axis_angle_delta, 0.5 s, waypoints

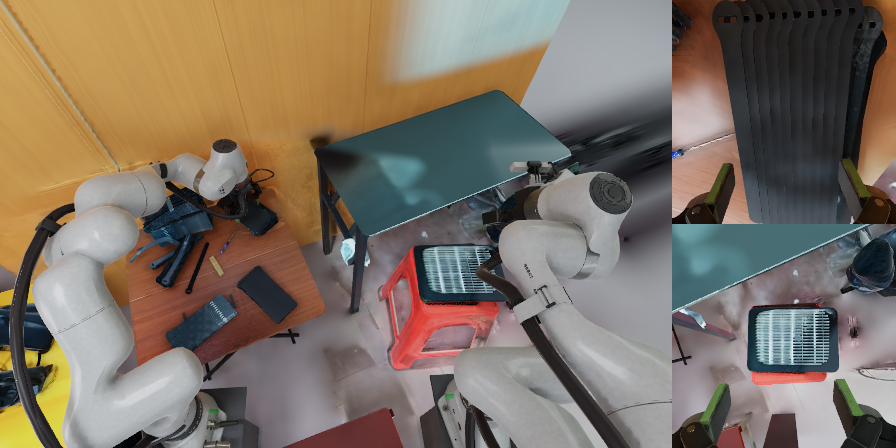R 347 -446 389, 47 2 -88, -1 -100 -2, 91. L 664 278 52, 3 2 -100, 76 -66 1, 91. Camera -152 -7 1140, 57 -3 -82, -6 -100 -1

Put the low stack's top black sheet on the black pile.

left position: 0.7 1.2 -0.4; rotation: -0.75 -0.61 -0.25 1.2
